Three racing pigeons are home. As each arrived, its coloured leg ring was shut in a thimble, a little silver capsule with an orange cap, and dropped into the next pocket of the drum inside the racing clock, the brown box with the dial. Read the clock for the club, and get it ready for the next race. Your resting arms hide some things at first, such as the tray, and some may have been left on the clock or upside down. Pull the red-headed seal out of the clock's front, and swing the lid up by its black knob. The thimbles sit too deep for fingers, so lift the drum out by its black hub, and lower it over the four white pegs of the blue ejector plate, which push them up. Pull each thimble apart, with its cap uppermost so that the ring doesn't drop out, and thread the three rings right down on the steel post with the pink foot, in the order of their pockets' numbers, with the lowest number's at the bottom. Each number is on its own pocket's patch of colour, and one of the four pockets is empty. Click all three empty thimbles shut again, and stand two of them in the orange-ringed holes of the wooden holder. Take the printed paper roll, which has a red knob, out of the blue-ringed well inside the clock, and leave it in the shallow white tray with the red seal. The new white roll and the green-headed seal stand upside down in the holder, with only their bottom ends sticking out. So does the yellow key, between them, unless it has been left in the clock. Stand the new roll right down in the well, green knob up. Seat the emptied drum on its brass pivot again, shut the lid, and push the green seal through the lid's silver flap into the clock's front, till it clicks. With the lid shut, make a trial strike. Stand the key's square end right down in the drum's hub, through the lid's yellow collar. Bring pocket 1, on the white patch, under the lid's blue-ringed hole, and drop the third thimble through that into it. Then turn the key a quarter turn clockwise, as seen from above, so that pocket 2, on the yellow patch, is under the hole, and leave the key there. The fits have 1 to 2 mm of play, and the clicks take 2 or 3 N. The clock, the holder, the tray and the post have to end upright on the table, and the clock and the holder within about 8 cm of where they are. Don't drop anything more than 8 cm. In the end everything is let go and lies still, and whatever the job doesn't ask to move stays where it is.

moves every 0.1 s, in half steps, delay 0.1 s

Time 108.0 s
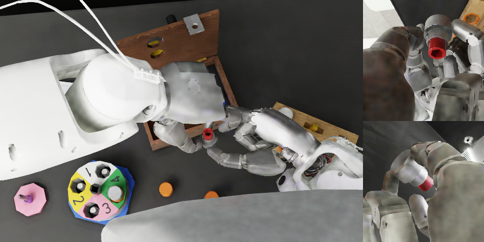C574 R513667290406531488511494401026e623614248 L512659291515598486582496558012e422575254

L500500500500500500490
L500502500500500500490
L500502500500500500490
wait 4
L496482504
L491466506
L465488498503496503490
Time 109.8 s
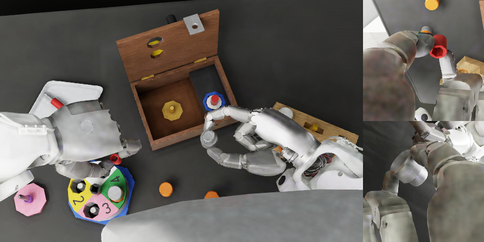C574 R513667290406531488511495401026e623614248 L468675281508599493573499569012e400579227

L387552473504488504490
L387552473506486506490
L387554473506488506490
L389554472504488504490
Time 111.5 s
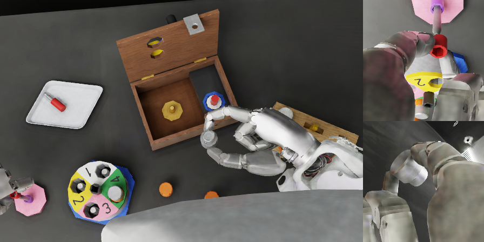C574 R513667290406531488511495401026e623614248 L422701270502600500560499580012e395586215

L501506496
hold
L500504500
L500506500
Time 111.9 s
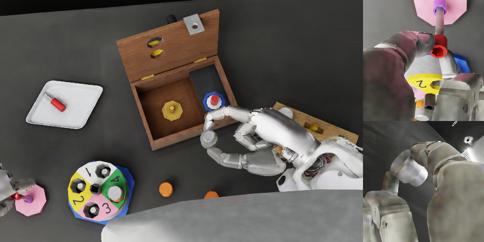C574 R513667290406531488511495401026e623614248 L423702270501600499560500580012e395587216

L500510500
L500514500
L500530500
L500544500
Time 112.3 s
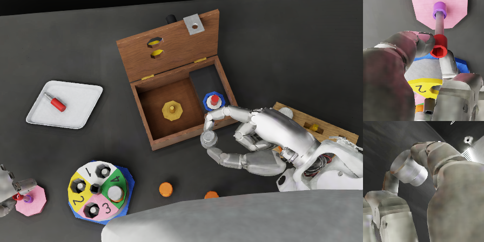C574 R513667290406531488511495401026e623614248 L422707270501600500560500580011e397589221

L500546497
L500542497
L503524497497500500519
L503506497497500500519
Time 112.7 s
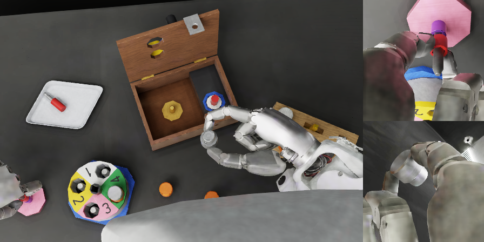C574 R513667290406531488511495401026e623614248 L422714270502600499560500580012e399593226

L500500500500500500513
hold
hold
hold
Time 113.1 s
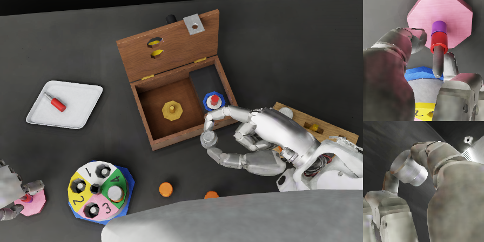C574 R513667290406531488511495401026e623614248 L423713270502600499560500580025e398592224

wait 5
L500486500
L500472500
L499452501
L499436501
L500444503
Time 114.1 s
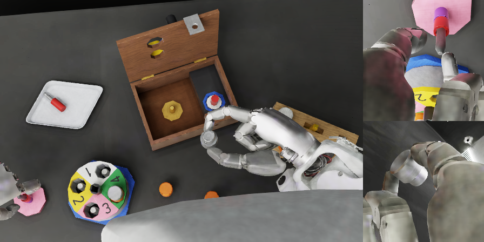C574 R513667290406531488511495401026e623614248 L423704270502600498560500580025e396588219

L503456503
L516450502
L527440505
L552458508
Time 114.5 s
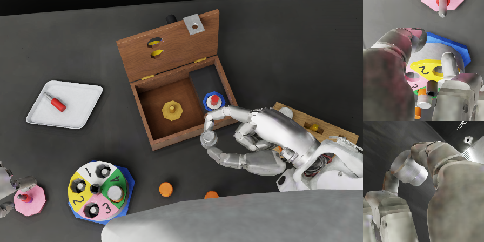C574 R513667290406531488511495401026e623614248 L426693270501600498560501580025e394584211

L578478508501502501500
L600492508501502501506
L614498511501502501506
L619502507499502501506
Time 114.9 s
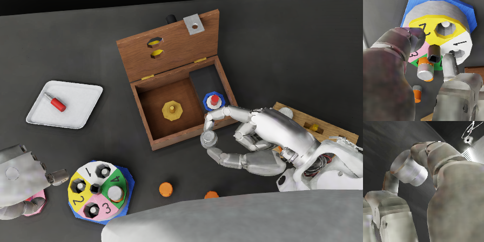C574 R513667290406531488511495401026e623614248 L447690273501600500561500579030e395583215

L619502507
L620502506500502500505
L622502507
L617516505499504501505
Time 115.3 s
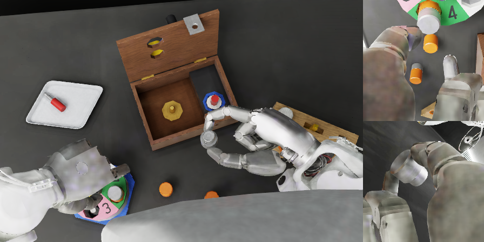C574 R513667290406531488511495401026e623614248 L476691275500600500561499579036e405587236

L615530503
L582564501
L548596498
L528584495
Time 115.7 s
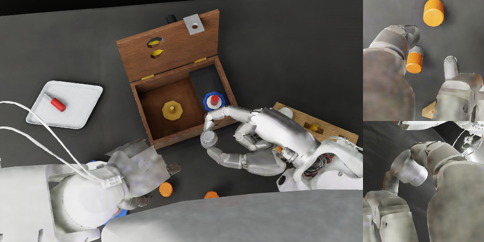C574 R513667290406531488511495401026e623614248 L491705276500600500562500579038e416595249

L517562495
L507530499
L504506499
hold
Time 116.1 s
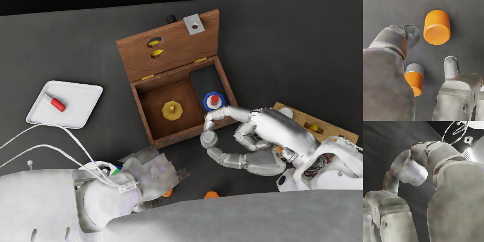C574 R513667290406531488511495401026e623614248 L493711276500600500562500578038e421602251

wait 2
L501514499
L503528500
L503526500
L501520499
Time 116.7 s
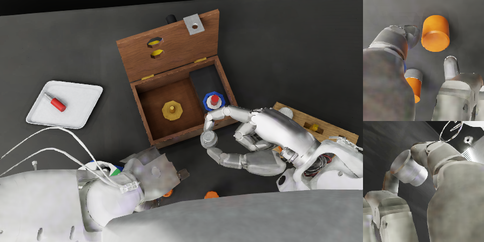C574 R513667290406531488511495401026e623614248 L493716276500600500562500579038e423605252

L501522499
L501526499
L501516499e500516494
L501504499e496508493
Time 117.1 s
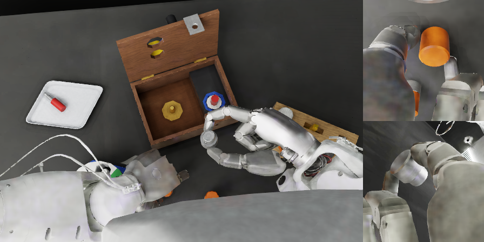C574 R513667290406531488511495401026e623614248 L494719276500600500562500578038e424607252

L497502500500500500460
L499500499500500500460
L499500499500500500478
L499500501500500500478
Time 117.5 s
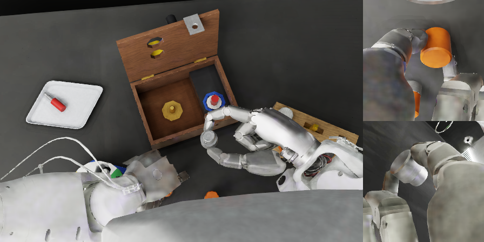C574 R513667290406531488511495401026e623614248 L493719276500600500562500578025e422606251

L500500500500500500478
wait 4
L499472501499504499490
L499446501497508497490
L497418503497510494490
L497398503496512493490
L497388506496512493490
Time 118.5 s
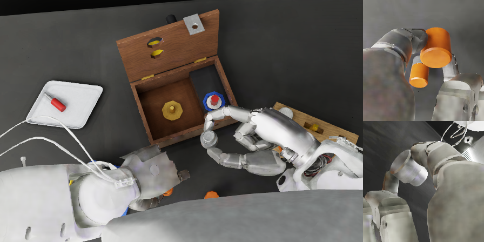C574 R513667290406531488511495401026e623614248 L493703276504600497568499573025e417597249

L496384504494514491490
L496384504494514491490
L497384506496514493490
L499384504496514493490
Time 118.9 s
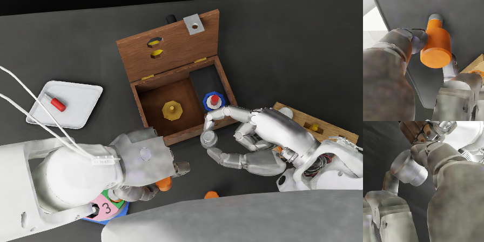C574 R513667290406531488511495401026e623614248 L493677276510599491576498565025e409582242

L499384504496514493490
L518396521496512493490
L538410539496510493490
L559454552497508497490
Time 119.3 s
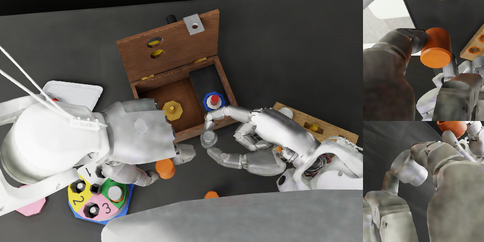C574 R513667290406531488511495401026e623614248 L497654280515598486582496557025e409574241

L574492564
L563506550
L546506533
L522504514
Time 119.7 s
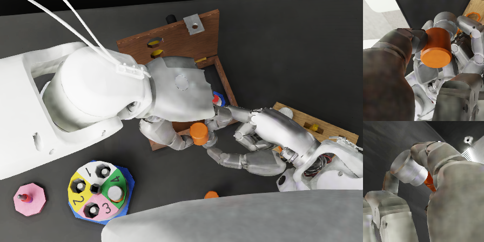C574 R513667290406531488511495401026e623614248 L510654292514598486583496556025e419573251

L506502503
hold
hold
hold
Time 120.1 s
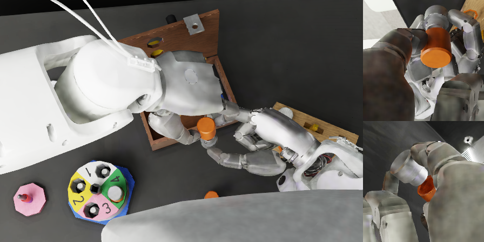C574 R513667290406531488511495401026e623614248 L511654292514598486583496556025e420574252

L503506497501500499490
L504514496506498497490
L501510499
hold
L500504500
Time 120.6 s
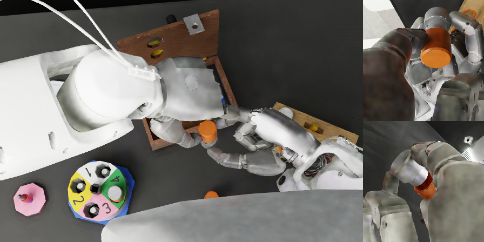C574 R513667290406531488511495401026e623614248 L511656292516598488582494557025e420575252

L501510499
L501512499
L501510499
L500510500
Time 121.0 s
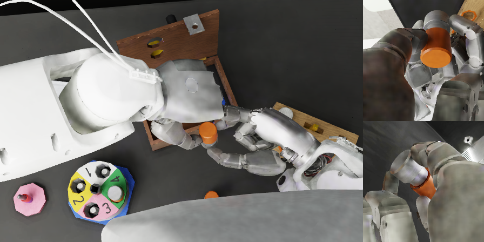C574 R513667290406531488511495401026e623614248 L512658291516598489582494557025e420575252

L501512499
L501512499
L501512499
L501508499
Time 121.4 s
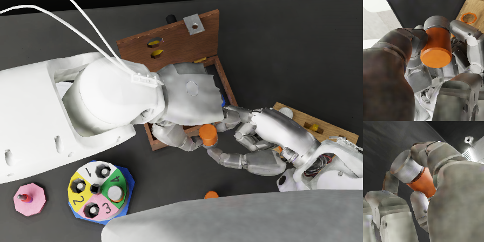C574 R513667290406531488511494401025e623614248 L512660291516598489582494557025e421576253

hold
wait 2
R499498499501500501521
R499498499501500501521
R499498499500500500517
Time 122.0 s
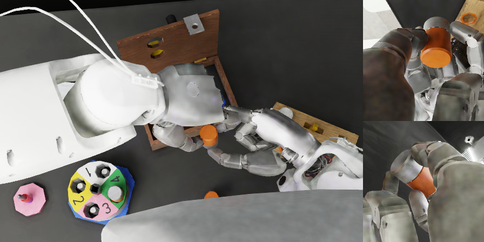C574 R513666290406530488511495401040e623614248 L512661291516598488582494557025e421577253

hold
R503504503
R501504501
R501504501
R527496505
R549488508
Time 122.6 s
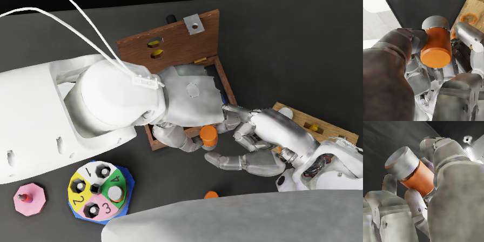C574 R515666290406531488511495401042e624612247 L512661291516598489582494557025e421577253

R564488511
R572488511
R589494514 L506528500501500501490
R602498515 L511558500504498504490
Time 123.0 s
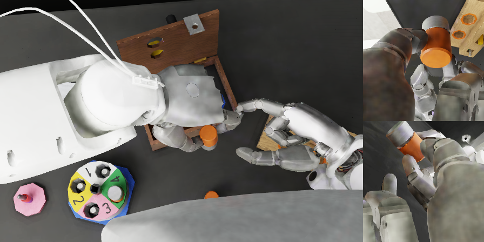C574 R530663292406530488512495401042e631606241 L512663291515598489582494557025e423579255

R588500515 L518592496506494509490
R568500512 L524614496507492510490
R534502506 L527622493507494510490
R511502503 L528624492507494510490
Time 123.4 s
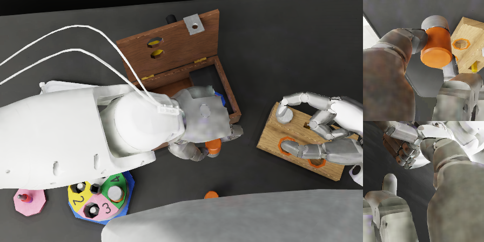C574 R544662294406531488511495401042e635602236 L516686291508600496579496561025e431590260

R503502500 L528620492507494510490
Re502510490 L528616492506494509490
Re502510490 L518582493504498504490
R503510497 L510550493
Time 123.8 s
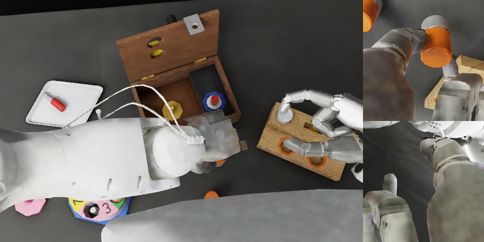C574 R544662294406531488511495401042e635602235 L521709290502600501577498564025e442604262

R501504501 L504536499
R503504500 L503532497
R503504500 L501518499
L501504499
